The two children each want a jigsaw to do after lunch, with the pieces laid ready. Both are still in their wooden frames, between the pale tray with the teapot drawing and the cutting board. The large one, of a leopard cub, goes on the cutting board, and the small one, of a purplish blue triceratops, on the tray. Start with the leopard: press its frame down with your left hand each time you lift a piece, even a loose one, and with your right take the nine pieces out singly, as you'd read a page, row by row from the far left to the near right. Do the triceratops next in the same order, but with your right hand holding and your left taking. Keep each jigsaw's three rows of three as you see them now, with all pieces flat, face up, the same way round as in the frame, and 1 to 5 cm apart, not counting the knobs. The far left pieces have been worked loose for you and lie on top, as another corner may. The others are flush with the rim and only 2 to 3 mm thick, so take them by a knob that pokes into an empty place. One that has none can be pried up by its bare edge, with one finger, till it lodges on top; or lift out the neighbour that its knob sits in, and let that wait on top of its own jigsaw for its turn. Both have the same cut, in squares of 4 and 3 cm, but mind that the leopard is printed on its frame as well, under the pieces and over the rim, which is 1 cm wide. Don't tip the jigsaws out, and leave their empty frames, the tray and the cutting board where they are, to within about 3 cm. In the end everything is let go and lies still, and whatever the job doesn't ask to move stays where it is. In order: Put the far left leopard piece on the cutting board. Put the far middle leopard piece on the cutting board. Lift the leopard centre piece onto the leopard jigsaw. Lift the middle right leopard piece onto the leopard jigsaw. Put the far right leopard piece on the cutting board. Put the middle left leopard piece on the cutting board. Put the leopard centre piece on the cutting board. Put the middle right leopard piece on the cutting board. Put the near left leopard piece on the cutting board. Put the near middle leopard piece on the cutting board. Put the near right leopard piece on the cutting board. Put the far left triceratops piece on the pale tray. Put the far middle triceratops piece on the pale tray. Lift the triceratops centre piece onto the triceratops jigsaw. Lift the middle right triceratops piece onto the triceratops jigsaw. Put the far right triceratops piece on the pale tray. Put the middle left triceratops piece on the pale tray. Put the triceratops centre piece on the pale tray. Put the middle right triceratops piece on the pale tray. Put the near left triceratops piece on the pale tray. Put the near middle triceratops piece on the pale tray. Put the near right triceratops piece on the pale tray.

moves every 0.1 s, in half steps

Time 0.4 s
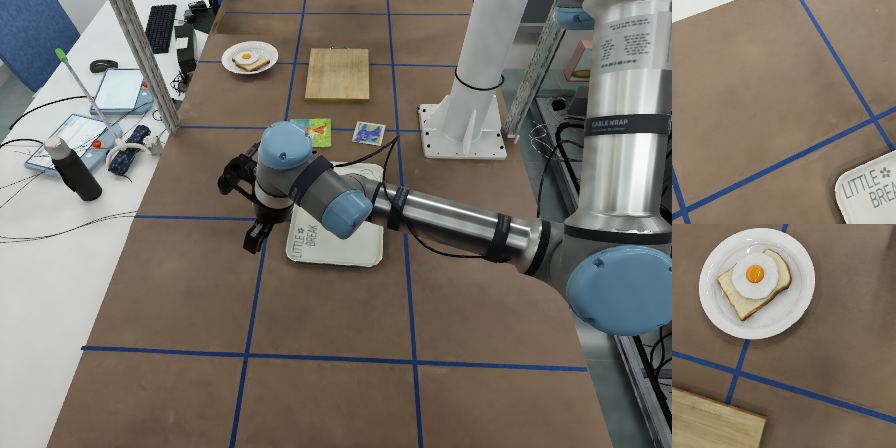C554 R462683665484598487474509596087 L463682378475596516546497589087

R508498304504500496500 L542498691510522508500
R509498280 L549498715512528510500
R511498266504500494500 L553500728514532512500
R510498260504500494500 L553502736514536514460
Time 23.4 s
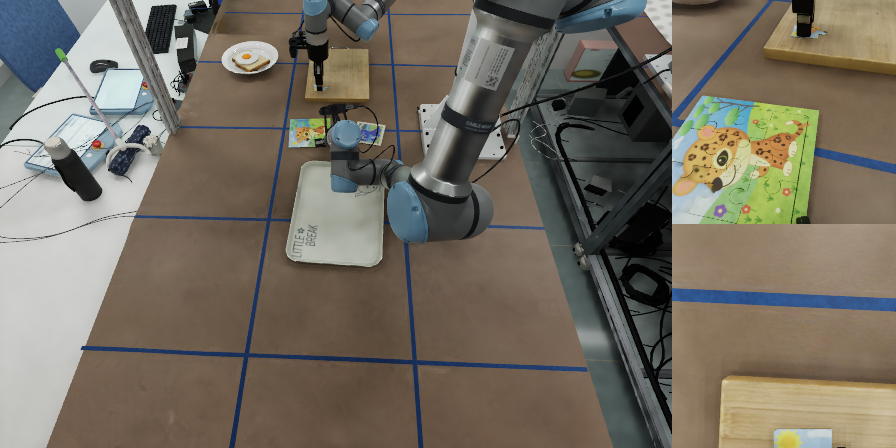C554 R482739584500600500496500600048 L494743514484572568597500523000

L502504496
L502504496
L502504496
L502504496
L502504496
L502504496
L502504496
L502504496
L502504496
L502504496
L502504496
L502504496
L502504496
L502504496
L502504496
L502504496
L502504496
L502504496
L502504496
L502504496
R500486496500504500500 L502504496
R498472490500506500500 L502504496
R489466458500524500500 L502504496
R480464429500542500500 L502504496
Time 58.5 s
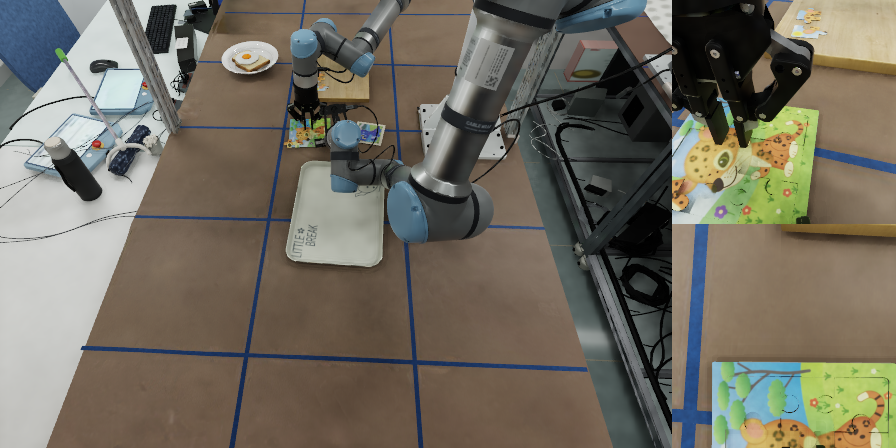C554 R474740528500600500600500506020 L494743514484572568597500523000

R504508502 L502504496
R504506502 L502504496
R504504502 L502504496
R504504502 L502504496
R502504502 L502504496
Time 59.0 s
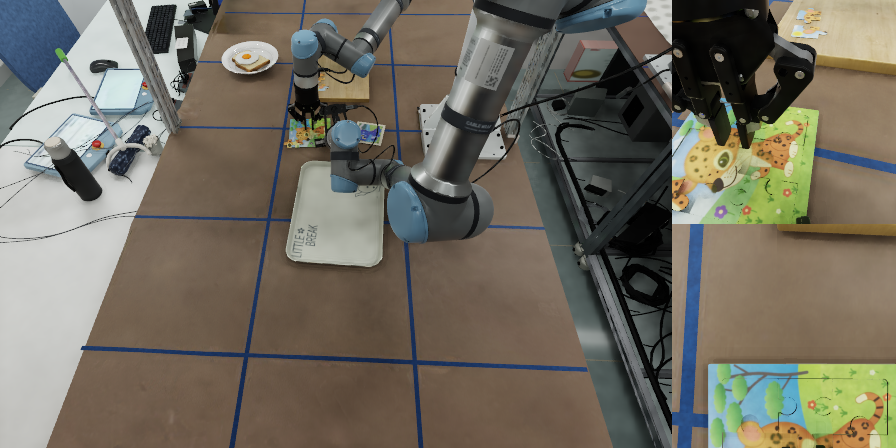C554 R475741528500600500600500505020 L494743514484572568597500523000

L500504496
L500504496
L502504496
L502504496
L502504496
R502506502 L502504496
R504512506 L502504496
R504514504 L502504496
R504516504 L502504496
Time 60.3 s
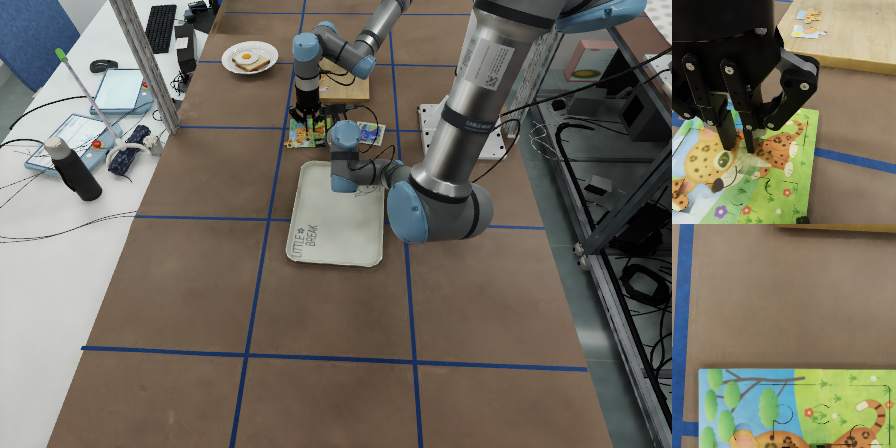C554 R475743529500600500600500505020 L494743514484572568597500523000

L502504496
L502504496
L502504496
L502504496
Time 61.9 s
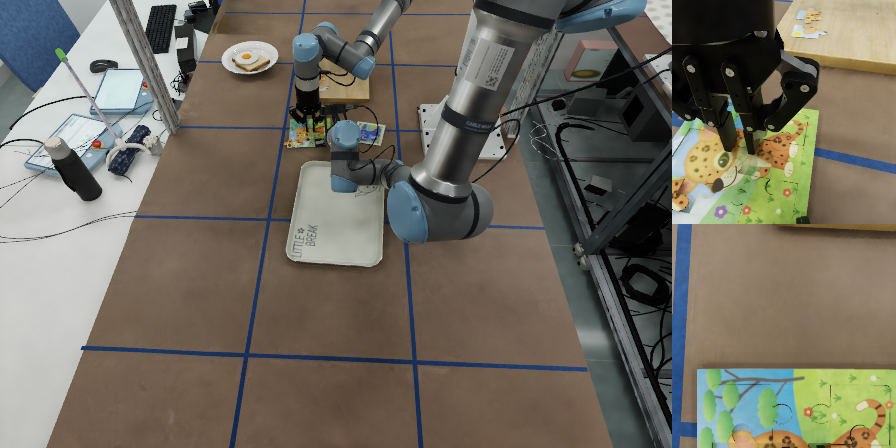C554 R476744529500600500600500505016 L494743514484572568597500523000

L502504496
R498500502502500500488 L502504496
R498500502502502500489 L500504496
R496500502500502500489 L500504496
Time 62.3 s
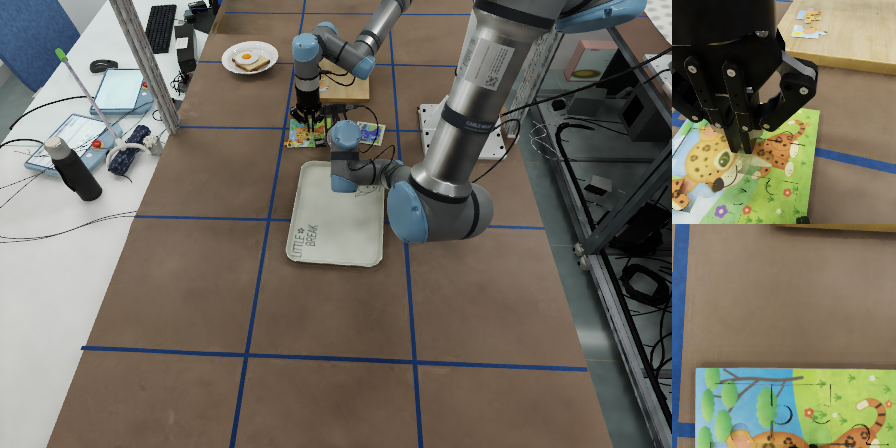C554 R476744529501600500600499505011 L494743514484572568597500523000

R496500500500502502489 L500504496
L502504496
L502504496
L502504496
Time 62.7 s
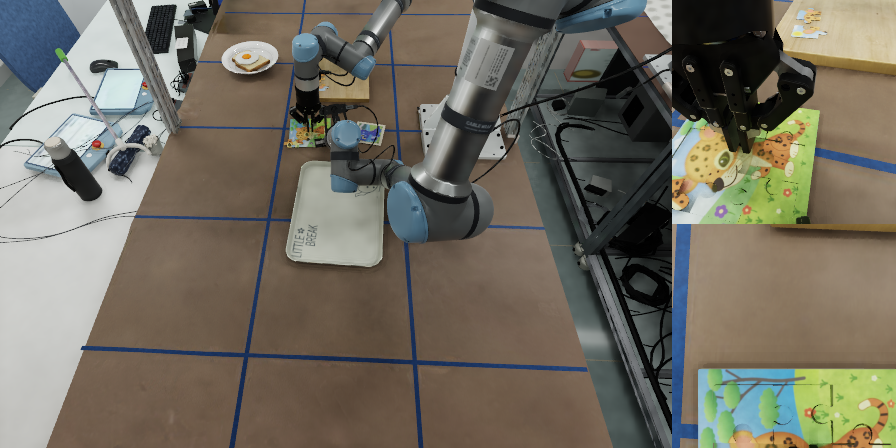C554 R475744529500600500600500504011 L494743514484572568597500523000

L502504496
L500504496
L500504496
R504494502 L500504496
R504488502 L502504496
R504480502 L502504496
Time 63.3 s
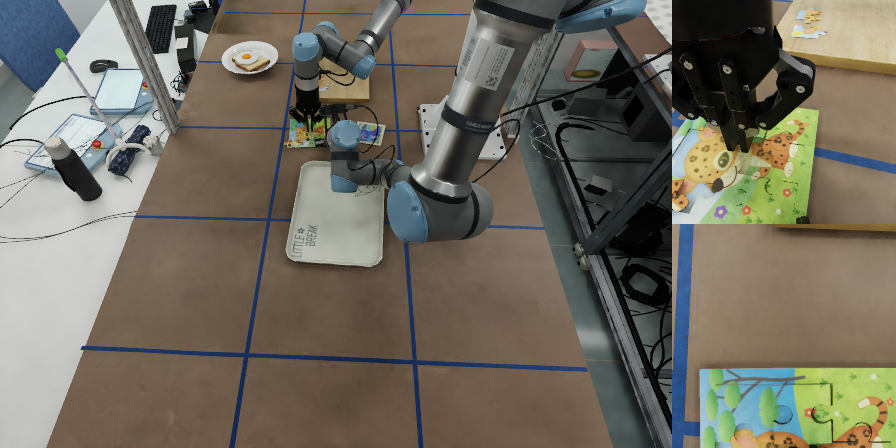C554 R475743528499600500600501504011 L494743514484572568597500523000

R502476502 L502504496
R502480502 L502504496
R500486502 L500504496
R500492502 L500504496
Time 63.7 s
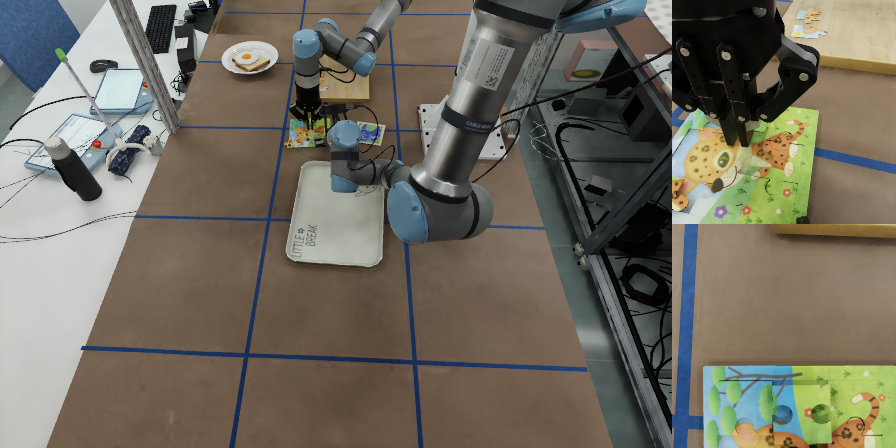C554 R476741528499600500600501504011 L494743514484572568597500523000

R500496502 L500504496
L502504496
L502504496
L502504496
L502504496
L500504496
L500504496
L500504496
L502504496
L502504496
R520500493 L502504496
R540500487 L502504496
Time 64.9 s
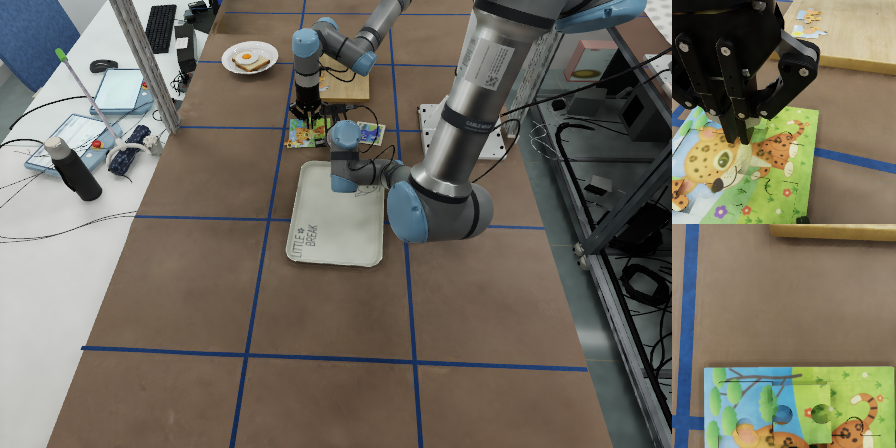C554 R476740529500600500600500504011 L494743514484572568597500523000

R569500478 L502504496
R595502471 L500504496
R589510473 L500504496
R579516476 L500504496
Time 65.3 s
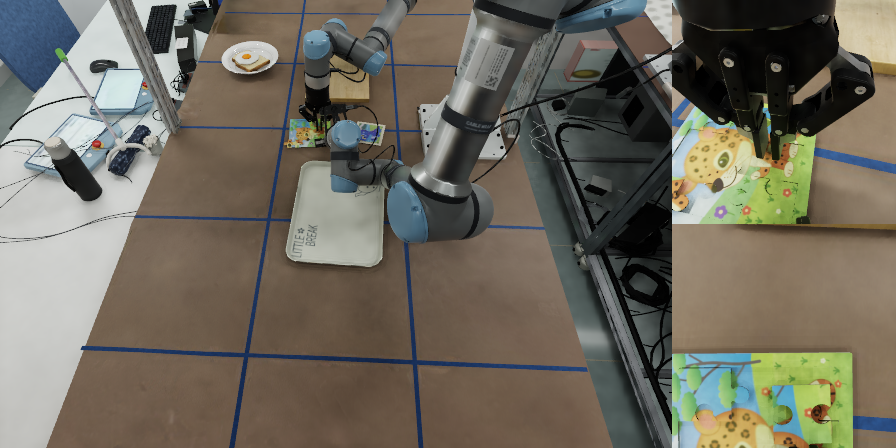C554 R485740526500600500600500504011 L494743514484572568597500523000

R555518482 L502504496
R536516489 L502504496
R520512493 L502504496
R512510496 L502504496
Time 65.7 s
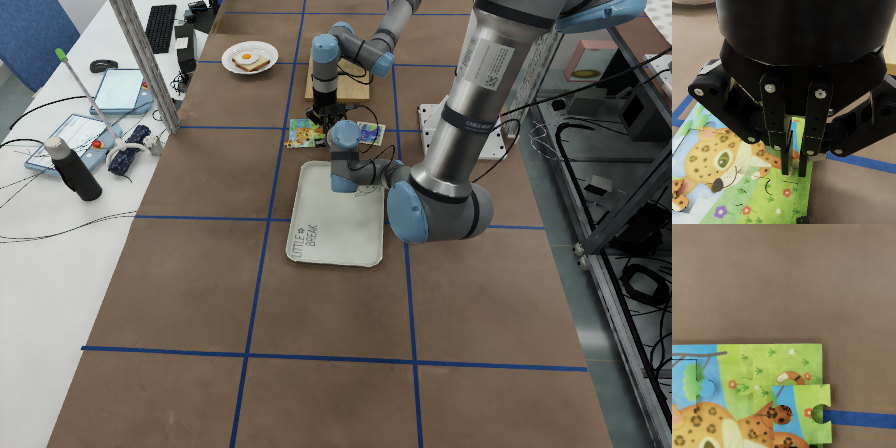C554 R489742525500600500600500504011 L494743514484572568597500523000

R506506496500502500514 L502504496
R506504498500502500510 L500504496
R504504498500502498510 L500504496
R504504498500500498510 L500504496
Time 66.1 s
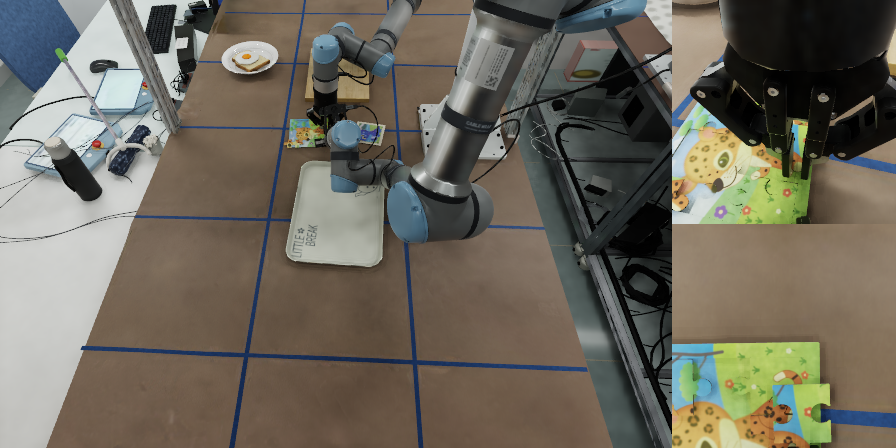C554 R490742524500600500600500504017 L494743514484572568597500523000

R504504498500500498508 L502504496
R502502498 L502504496
L502504496
R500498496 L502504496
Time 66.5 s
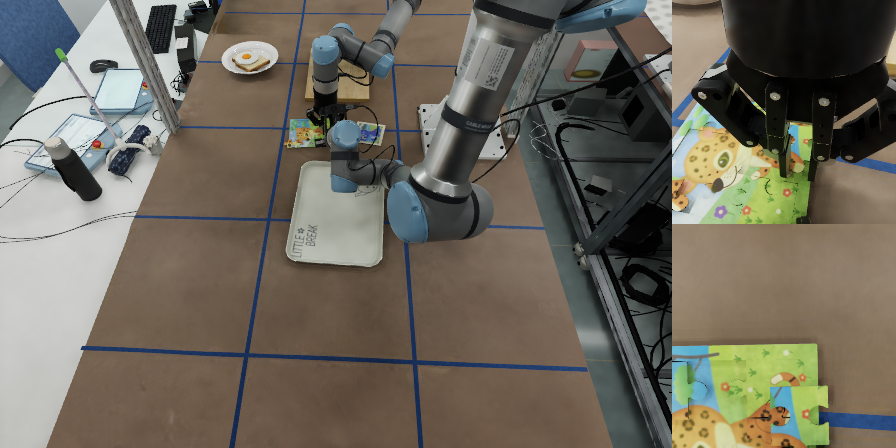C554 R490743525501600500600499503020 L494743514484572568597500523000

R500496496 L500504496
L500504496
L500504496
L502504496
L502504496
L502504496
L502504496
L502504496
L500504496
L500504496
L500504496
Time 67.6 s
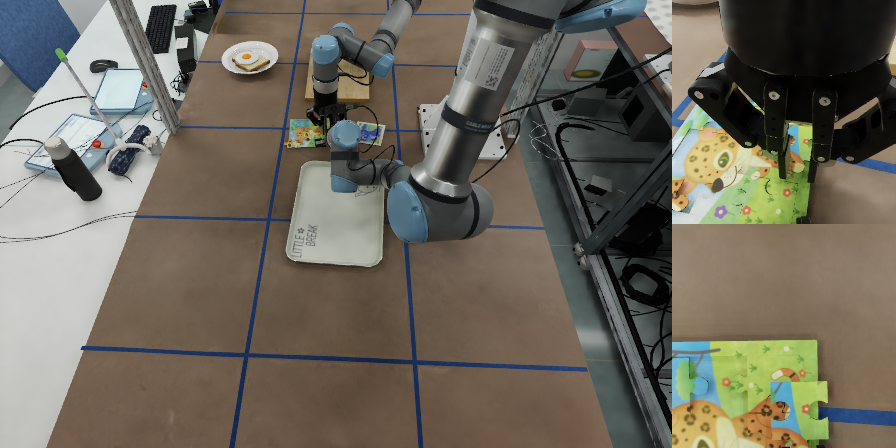C554 R490743524500600500600500504020 L494743514484572568597500523000

L502504496
L502504496
L502504496
L502504496
L500504496
L500504496
L500504496
R500496502 L502504496
R500492502 L502504496
R496486504500490500500 L502504496
R492480506500482500500 L502504496
R480480513500458500500 L500504496
R471482519500436502500 L500504496
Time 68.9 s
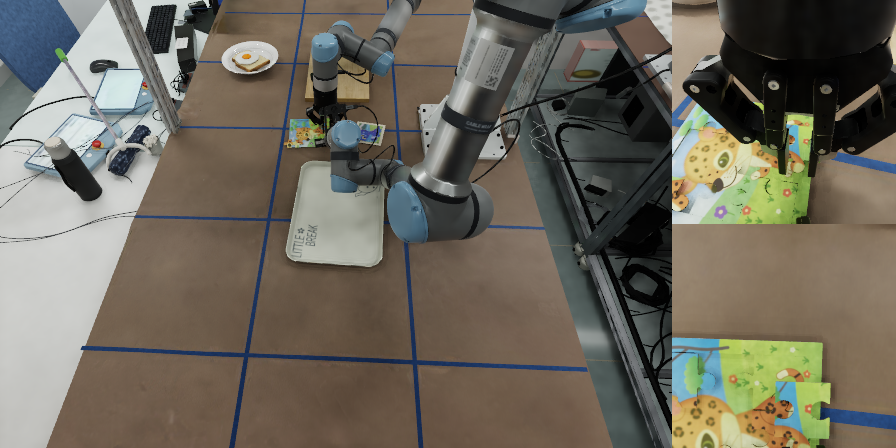C554 R490741525501600500599499512020 L494743514484572568597500523000

R463486527500410502500 L502504496
R455490531500390502500 L502504496
R449492536500372500500 L502504496
R443494540500360500500 L502504496
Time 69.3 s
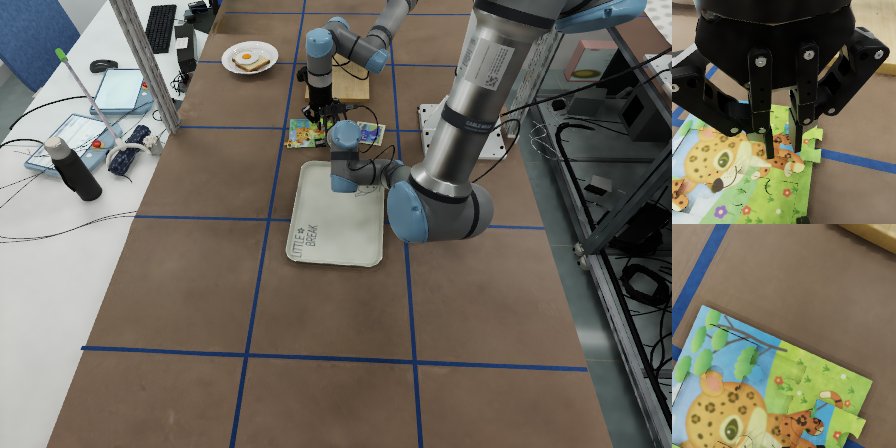C554 R485739528500600500585500552020 L494743514484572568597500523000

R441498542500354500500 L500504496
R441500542500352500500 L500504496
R445500540500360500500 L500504496
R449500536500370500500 L502504496
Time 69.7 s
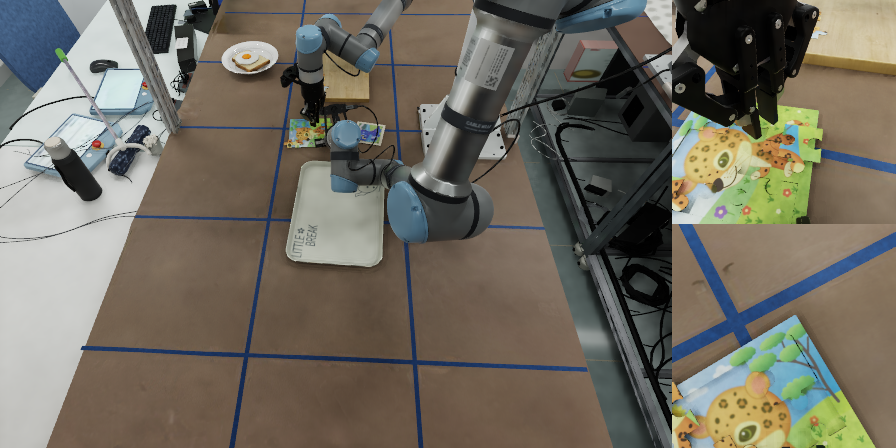C554 R479740533500600500540500591020 L494743514484572568597500523000

R455502531500394500500 L502504496
R461502525500414500500 L502504496
R473506517500442500500 L502504496
R480508509500464500500 L500504496
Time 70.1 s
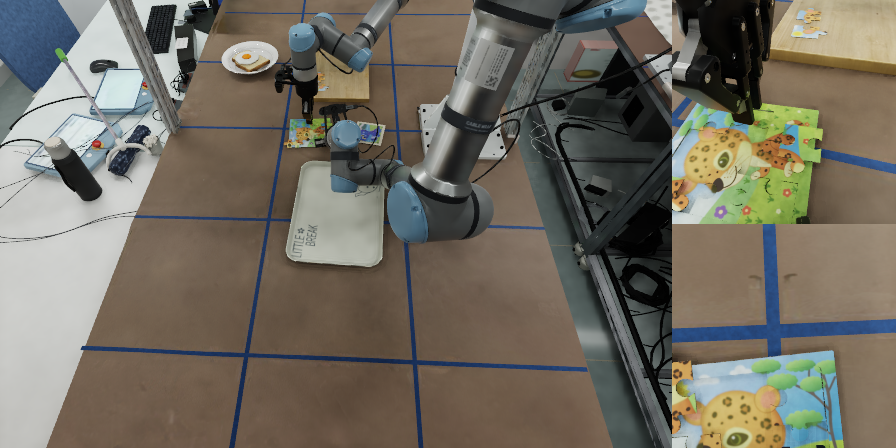C554 R474740536500600501503499600020 L494743514484572568597500523000

R488506504500480500500 L500504496
R492504500500490500500 L500504496
R494500498 L502504496
R494498498 L502504496
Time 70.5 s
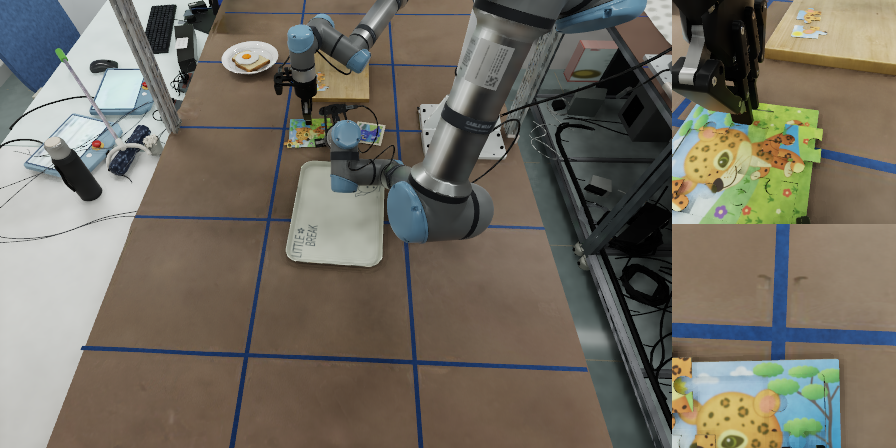C554 R474742537501600501497499600020 L494743514484572568597500523000

R496496498 L502504496
R496496498 L502504496
R496496498 L500504496
R496498498 L500504496
L502504496
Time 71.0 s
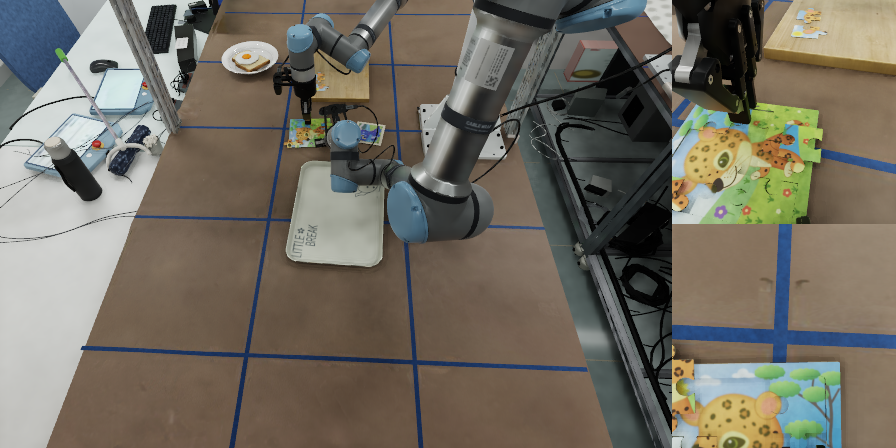C554 R473741537500600501497499600020 L494743514484572568597500523000

L502504496
L502504496
L500504496
L500504496
R500506498 L500504496
R498512496 L502504496
R498516496 L502504496
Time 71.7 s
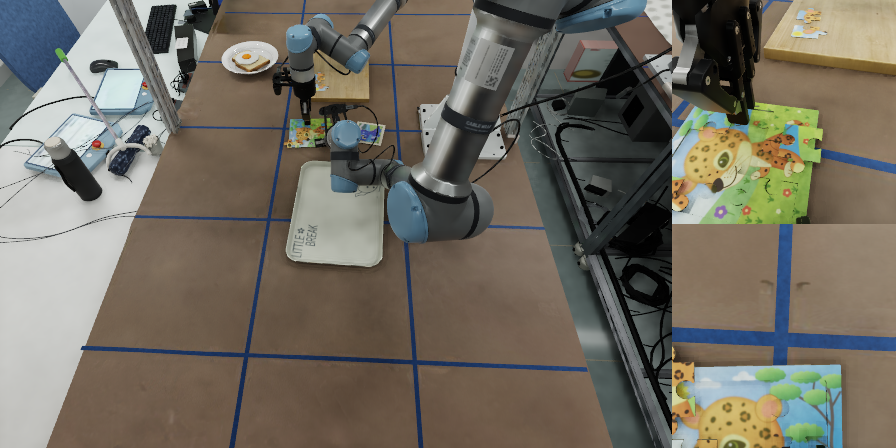C554 R472742537500600501497500600020 L494743514484572568597500523000

R498516496 L502504496
R500514496 L502504496
R502512496 L500504496
R504508498 L500504496
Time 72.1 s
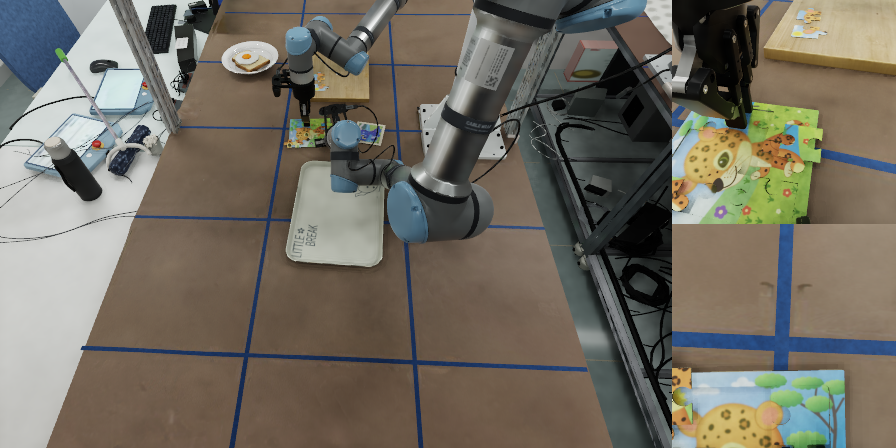C554 R472743536500600500497500600020 L494743514484572568597500523000

R504506498 L500504496
R504504498 L502504496
R504504498 L502504496
R504502498 L502504496
L502504496
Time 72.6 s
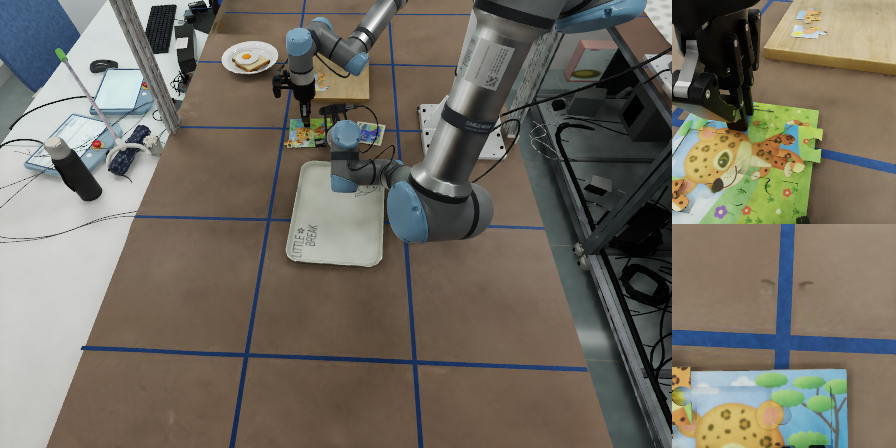C554 R472744536500600501497499600020 L494743514484572568597500523000

L500504496
L500504496
L502504496
L502504496
L502504496
L502504496
L500504496
R500500500498500500479 L500504496
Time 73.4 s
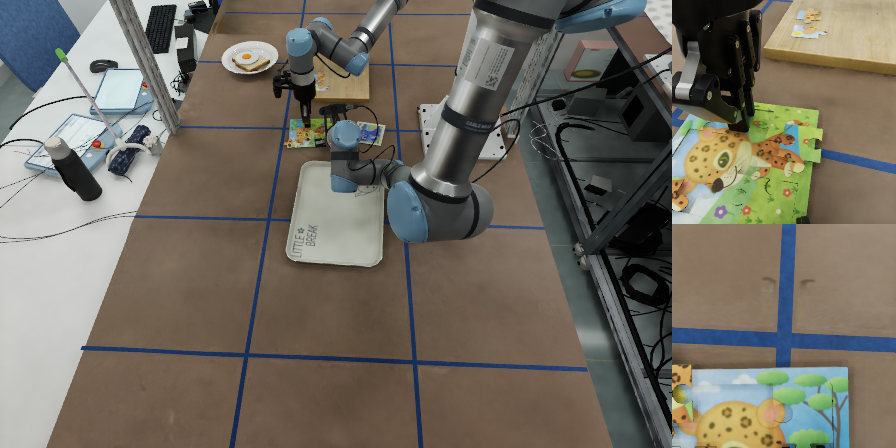C554 R472744536500600501497499600020 L494743514484572568597500523000

R500500500498500500479 L500504496
R500500500498500500479 L502504496
L502504496
R498502504500500500488 L502504496
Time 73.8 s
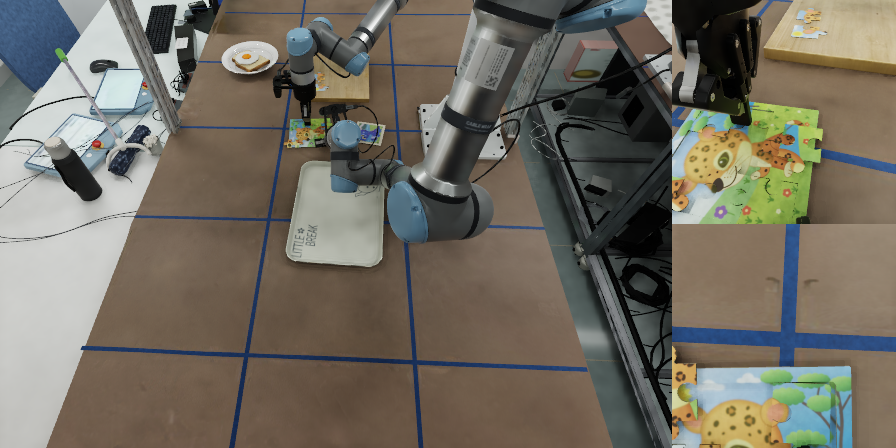C554 R473743535500600500496500600000 L494743514484572568597500523000

R498502504 L502504496
R498502504 L502504496
R498502504 L500504496
R498502504 L502504496
L500504496
L502504496
L502504496
L502504496
L500504496
R500494500 L500504496
R500486500 L500504496
R500480500 L502504496
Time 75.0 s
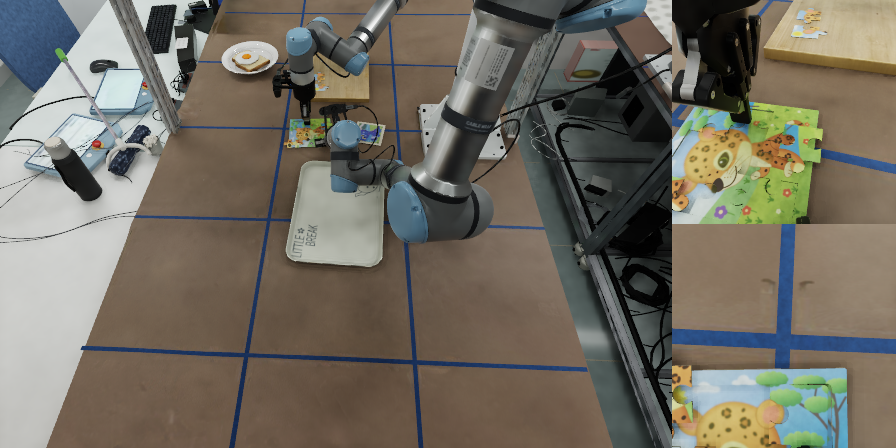C554 R472743536500600500497500600000 L494743514484572568597500523000

R502474498 L502504496
R502476496 L502504496
R502482496 L502504496
R502488496 L502504496
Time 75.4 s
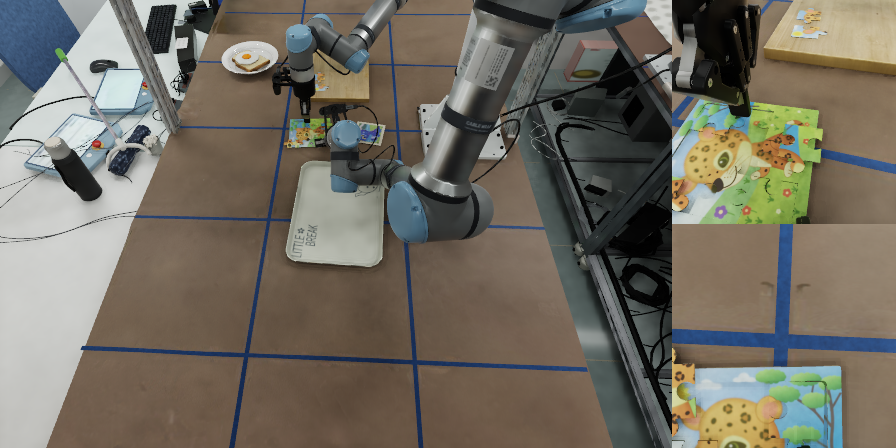C554 R472741537500600500497500600000 L494743514484572568597500523000

R500492496 L500504496
R500494496 L500504496
R500496496 L500504496
R500496496 L502504496
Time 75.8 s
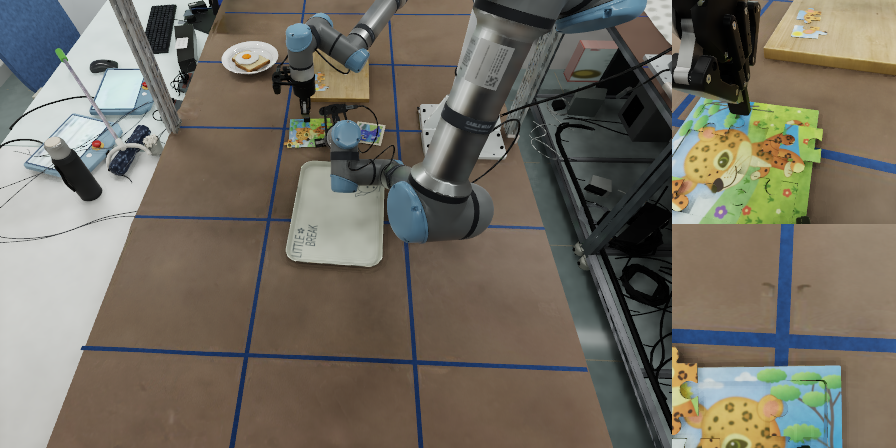C554 R472740536500600500497500600000 L494743514484572568597500523000

R500498496 L502504496
L502504496
L502504496
L500504496
L500504496
L502504496
L502504496
L502504496
L500504496
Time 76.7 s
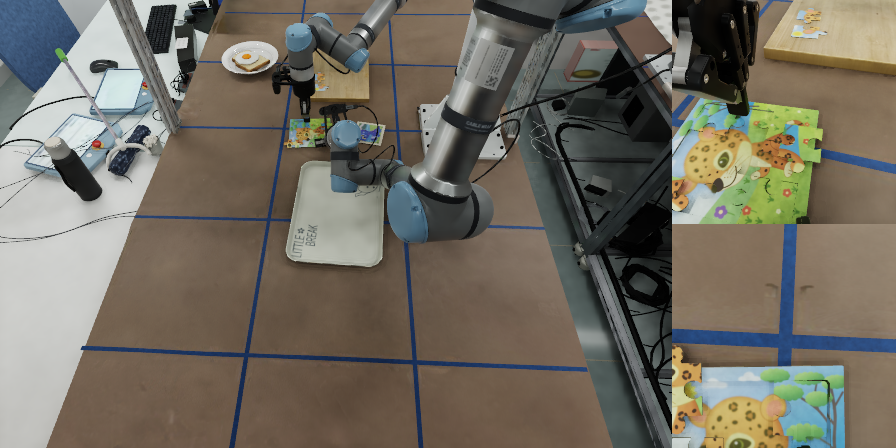C554 R472740536500600500497500600000 L494743514484572568597500523000

R502500502500500500522 L500504496
R502500502500500500522 L502504496
R502500502500500500522 L502504496
R502500502500500500522 L502504496
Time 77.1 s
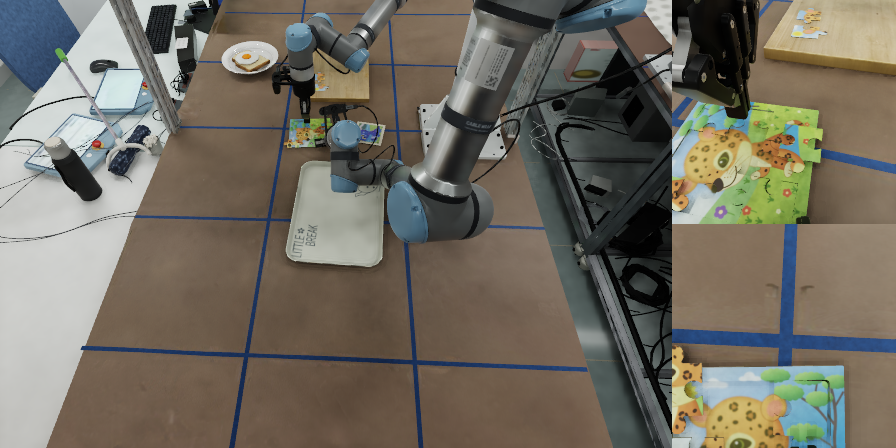C554 R472740536500600500496500600015 L494743514484572568597500523000

R502500502500500500513 L502504496
L500504496
L500504496
L500504496
L502504496
L502504496
L502504496
L502504496
R500512496500504500500 L502504496
R502522494500508500500 L500504496
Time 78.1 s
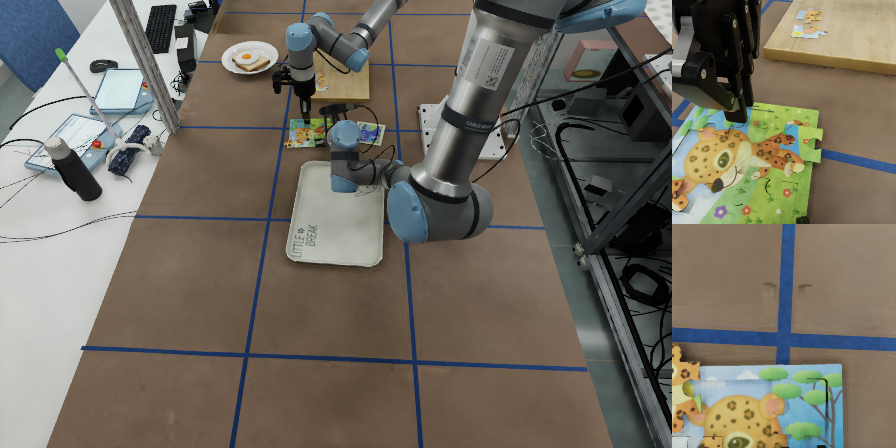C554 R473741536500600500497500600022 L494743514484572568597500523000

R500524494500508500500 L500504496
R500522492 L500504496
R500514492 L502504496
R498510494 L502504496
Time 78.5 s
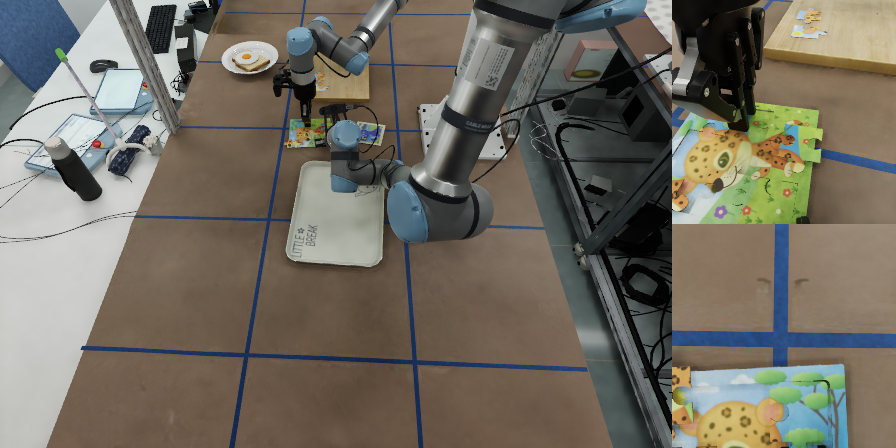C554 R473743536500600500500500600022 L494743514484572568597500523000

R498504494 L502504496
R498502496 L502504496
R498500496 L502504496
R500498496 L500504496
R500498496 L500504496
L500504496
L502504496
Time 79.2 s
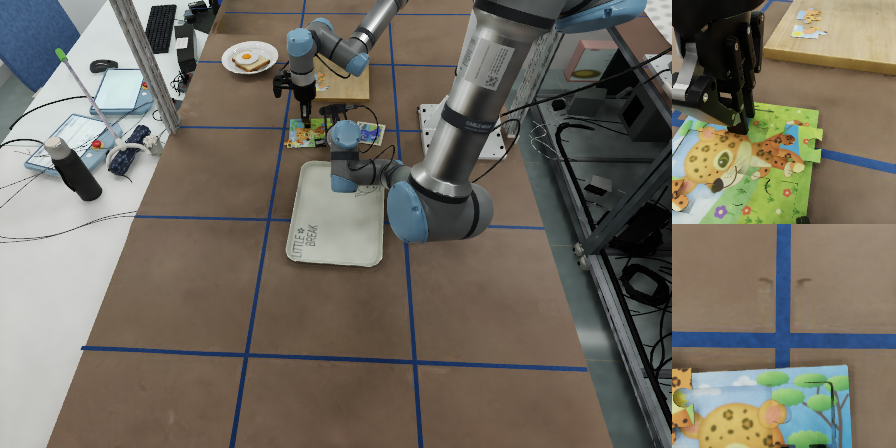C554 R473744535500600500500500600022 L494743514484572568597500523000

L502504496
L502504496
L502504496
L502504496
L500504496
L500504496
R500500500500500500478 L500504496
R500500500500500500478 L502504496
